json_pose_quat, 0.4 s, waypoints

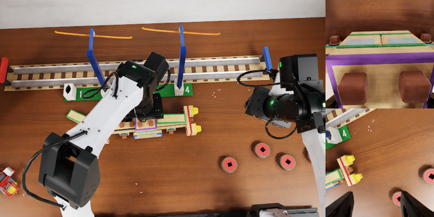R 281 -227 257, 39 11 -92, -34 -91 -25, 48. L 317 66 125, -1 0 -100, 6 -100 0, 63. Camera 29 22 899, 37 -1 -93, -4 -100 0
{"right": {"position": [0.281, -0.227, 0.257], "rotation": [0.092, -0.959, 0.194, -0.184], "gripper": 0.048}, "left": {"position": [0.317, 0.066, 0.125], "rotation": [0.001, 0.999, 0.032, -0.004], "gripper": 0.063}}

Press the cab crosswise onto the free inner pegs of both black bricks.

{"right": {"position": [0.281, -0.227, 0.258]}, "left": {"position": [0.318, 0.067, 0.117], "rotation": [-0.001, 0.999, 0.034, -0.006], "gripper": 0.023}}
